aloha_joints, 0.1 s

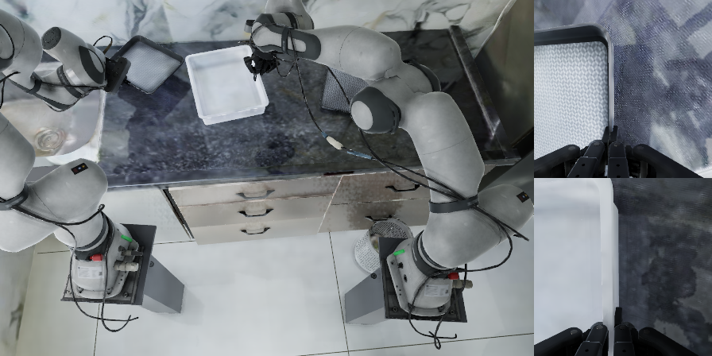R joints 32 61 6 -55 12 119 11, 618 53 89, -10 26 -96, 29 -92 -28, 5. L joints 44 25 -36 -137 -17 176 147, 580 516 76, 36 -20 -91, -80 43 -41, 4. Camera -280 -11 1125, 44 1 -90, 5 -100 1
[0.773, 0.443, -0.632, -2.390, -0.292, 3.078, 2.574, 0.04, 0.560, 1.067, 0.110, -0.956, 0.201, 2.079, 0.195, 0.06]

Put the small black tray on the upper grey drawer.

[0.769, 0.453, -0.628, -2.383, -0.291, 3.081, 2.576, 0.00, 0.559, 1.053, 0.111, -0.982, 0.201, 2.095, 0.190, 0.00]
